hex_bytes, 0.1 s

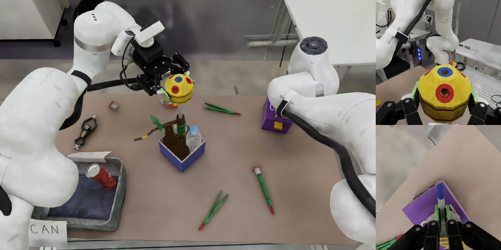R 391 832 613, 17 97 19, 73 1 -68, 10. L -17 566 443, 65 15 -74, -75 1 -66, 73. Camera 952, 0 86 51, 100 0 0

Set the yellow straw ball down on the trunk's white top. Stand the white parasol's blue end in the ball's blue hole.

800800800800800800FFF7E0800803800800800A18
